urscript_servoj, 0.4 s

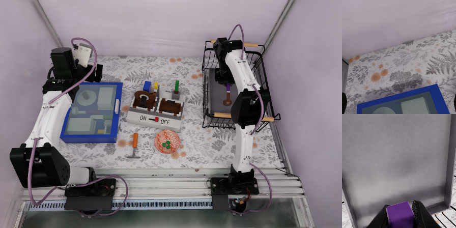R joints 9 127 128 -89 20 16, 436 -301 176, 8 -34 -94, -17 -93 32, 16. L joints 3 78 71 -22 6 16, 427 306 307, 88 -7 -47, -18 -97 -19, 94. Camera -165 8 937, 50 -4 -87, -2 -100 4
servoj([0.1535, 2.2200, 2.2389, -1.5449, 0.3520, 0.2855]) # right
rq_move(210) # right
servoj([0.0515, 1.3674, 1.2473, -0.3758, 0.1120, 0.2813]) # left
rq_move(0) # left

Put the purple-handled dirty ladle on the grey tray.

servoj([0.0785, 2.3394, 2.2096, -1.5317, 0.0666, 0.1683]) # right
rq_move(251) # right
